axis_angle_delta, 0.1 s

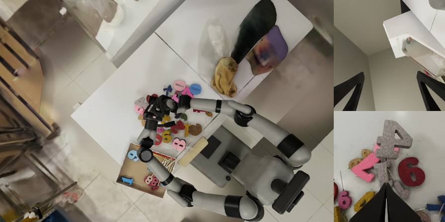R 623 49 80, 44 42 -80, 50 -85 -17, 1. L 621 40 331, 47 -88 -9, 25 24 -94, 86. Camera 517 95 1366, 3 -5 -100, -78 -63 0

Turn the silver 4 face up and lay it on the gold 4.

right position: 0.1 -0.6 1.8; rotation: -0.92 -0.20 -0.34 1.4; gripper: 0.0
left position: 0.0 0.0 0.0; gripper: 8.7
